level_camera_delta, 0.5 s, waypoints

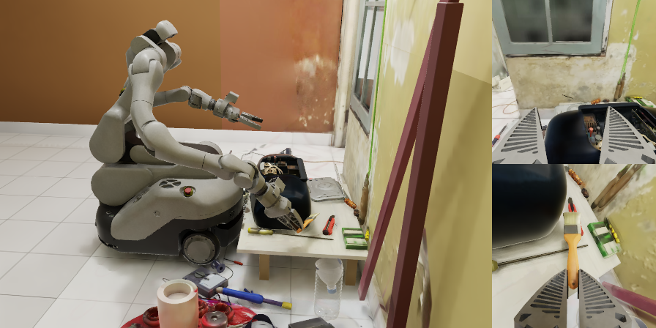R 203 807 1496, 61 76 23, 75 -45 -49, 18. L 69 550 2080, 93 37 -9, -10 1 -100, 119. Camera 1065, 0 34 94, 100 0 0

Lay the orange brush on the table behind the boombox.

R576506555483465485482
